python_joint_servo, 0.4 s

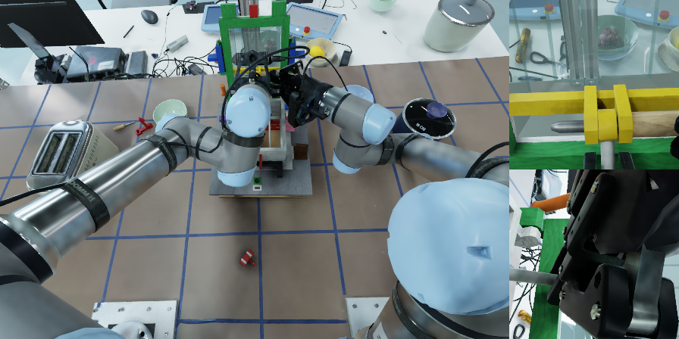R joints 89 -62 109 -214 -46 -90, 682 -62 305, 71 68 -19, 26 0 97, 13. L joints -116 -115 -95 -9 108 -14, 676 -13 278, 79 -3 -62, -4 -100 0, 16. Camera 182 -28 795, 41 4 -91, -2 -100 -6
right.servo_j([1.557, -1.080, 1.905, -3.726, -0.803, -1.566])
right.gripper.move(0.013)
left.servo_j([-2.030, -2.008, -1.662, -0.164, 1.882, -0.246])
left.gripper.move(0.016)

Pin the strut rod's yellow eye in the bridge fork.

right.servo_j([1.560, -1.075, 1.901, -3.731, -0.806, -1.564])
right.gripper.move(0.000)
